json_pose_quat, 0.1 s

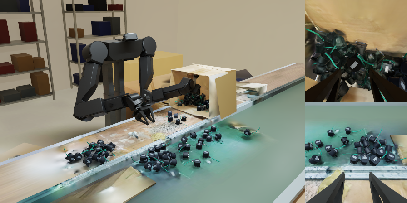R 466 -165 127, 85 0 -53, 0 -100 0, 42. L 284 441 115, -12 78 -62, 99 15 0, 48. Camera 1408 -997 700, -70 63 -34, 67 74 0
{"right": {"position": [0.466, -0.165, 0.127], "rotation": [0.002, 0.875, 0.001, 0.484], "gripper": 0.042}, "left": {"position": [0.284, 0.441, 0.115], "rotation": [0.333, -0.584, -0.683, -0.286], "gripper": 0.048}}

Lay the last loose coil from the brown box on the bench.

{"right": {"position": [0.466, -0.166, 0.127], "rotation": [0.002, 0.876, 0.002, 0.483]}, "left": {"position": [0.282, 0.446, 0.111], "rotation": [0.337, -0.574, -0.690, -0.283], "gripper": 0.050}}
